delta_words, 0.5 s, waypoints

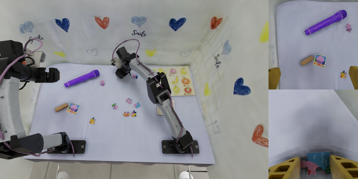R -76 891 593, -31 92 23, 60 1 80, 38. L -399 599 381, 0 89 47, 100 -1 1, 94. Camera 907, 1 89 46, 100 -1 0

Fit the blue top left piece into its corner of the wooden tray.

R right 44 up 37 near 40 tipaway 1 ccw 7 tipleft 3 close 5 L right 0
